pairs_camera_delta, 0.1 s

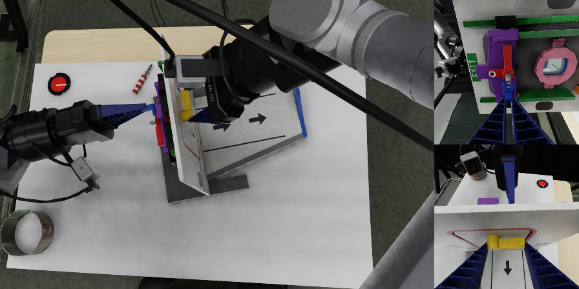R -48 -71 688, -66 29 70, -17 -96 23, 55. L -135 -64 703, 98 -19 -10, 14 18 97, 9. Camera 856, -13 -21 -97

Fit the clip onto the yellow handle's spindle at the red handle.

R: position x=+0 y=+0 z=+0 grip=-41 | L: position x=+0 y=+4 z=+0 rotation rx=+0.1 ry=+0.4 rz=+0.0 grip=-9
